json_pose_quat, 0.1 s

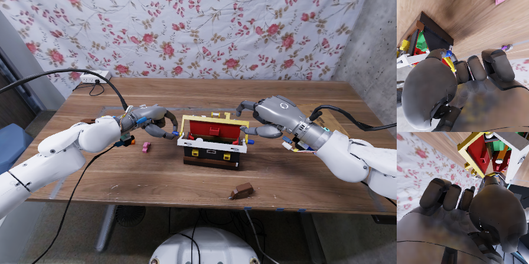R 480 -101 197, 43 58 -69, -74 -22 -64, 31, tips -41 -141 236, -40 -181 236, -13 -138 139, 5 -143 129, 24 -149 124. L 518 113 102, 1 -50 -87, 100 -1 2, 12, tips -51 157 221, -52 177 222, -25 148 130, -6 153 123, 13 163 111. Camera 39 18 617, 69 2 -73, 1 -100 -1
{"right": {"position": [0.480, -0.101, 0.197], "rotation": [0.391, -0.780, 0.487, -0.030], "gripper": 0.031, "thumb": [-0.041, -0.141, 0.236], "index": [-0.040, -0.181, 0.236], "middle": [-0.013, -0.138, 0.139], "ring": [0.005, -0.143, 0.129], "little": [0.024, -0.149, 0.124]}, "left": {"position": [0.518, 0.113, 0.102], "rotation": [0.188, 0.689, 0.677, -0.178], "gripper": 0.012, "thumb": [-0.051, 0.157, 0.221], "index": [-0.052, 0.177, 0.222], "middle": [-0.025, 0.148, 0.130], "ring": [-0.006, 0.153, 0.123], "little": [0.013, 0.163, 0.111]}}

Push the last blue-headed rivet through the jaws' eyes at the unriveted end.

{"right": {"position": [0.468, -0.135, 0.189], "rotation": [0.379, -0.758, 0.529, -0.055], "gripper": 0.033, "index": [-0.040, -0.180, 0.236], "ring": [0.005, -0.144, 0.129]}, "left": {"position": [0.518, 0.112, 0.102], "gripper": 0.000, "thumb": [-0.052, 0.157, 0.221]}}
